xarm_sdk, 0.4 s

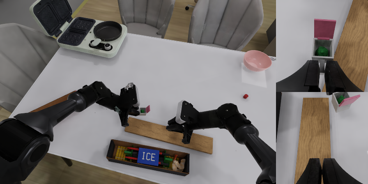R 384 -69 67, 1 71 -70, 100 -2 0, 0. L 416 80 70, 21 -59 -78, -96 -27 -5, 5. Camera 105 -3 695, 54 12 -83, 22 -97 0
right.set_servo_cartesian([383.8, -69.1, 67.3, -179.8, -45.4, 88.7])
right.set_gripper_position(0)
left.set_servo_cartesian([416.0, 79.5, 70.1, -176.3, -38.8, -76.7])
left.set_gripper_position(53)

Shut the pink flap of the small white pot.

right.set_servo_cartesian([383.8, -69.1, 67.3, -179.7, -45.3, 88.8])
left.set_servo_cartesian([382.3, 14.5, 37.4, -179.2, -45.0, -91.8])
left.set_gripper_position(0)
